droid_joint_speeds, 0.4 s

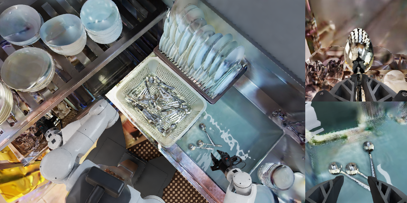R joints 23 9 -45 -90 43 10 51, 353 -427 181, 38 45 -81, 77 -64 0, 37. L joints 17 -96 126 -132 55 -16 -65, 91 565 203, 26 90 -35, 96 -28 -1, 5. Camera 233 -88 1367, 19 9 -98, 45 -89 0

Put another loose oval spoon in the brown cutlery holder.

[0.00, 0.00, 0.00, 0.00, 0.00, 0.00, 0.00, 0.55, -0.07, 0.16, 0.28, 0.18, 0.84, 0.31, 0.36, 1.00]
